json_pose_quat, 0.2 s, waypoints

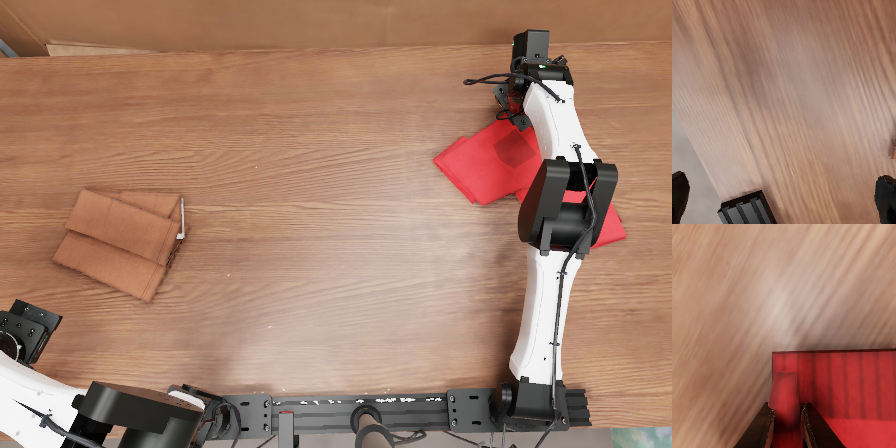R 593 -359 19, 36 -28 -89, -84 -50 -18, 11. L 97 489 169, 6 16 -99, 93 -36 0, 90. Camera 35 36 906, 33 0 -94, -2 -100 0
{"right": {"position": [0.593, -0.359, 0.019], "rotation": [0.029, 0.835, -0.498, 0.234], "gripper": 0.011}, "left": {"position": [0.097, 0.489, 0.169], "rotation": [0.047, -0.823, -0.562, -0.071], "gripper": 0.090}}

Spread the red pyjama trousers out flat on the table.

{"right": {"position": [0.586, -0.365, 0.026], "rotation": [0.048, 0.837, -0.494, 0.232], "gripper": 0.000}}
